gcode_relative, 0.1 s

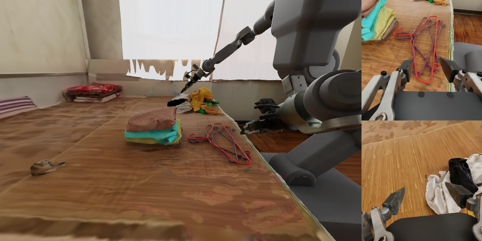R 565 -516 183, 69 -8 -72, -12 -99 0, 87. L 264 258 147, 19 -80 -57, -97 -23 -1, 53. Camera 473 792 364, 7 -95 -32, -100 -8 1

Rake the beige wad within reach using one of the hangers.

T1 G91 G1 X-2.0 Y25.9 Z-0.8 A-0.5 B-1.0 C2.3 S88.2
T2 G91 G1 X-7.9 Y-3.5 Z-9.9 A-0.1 B-0.1 C-3.2 S39.1
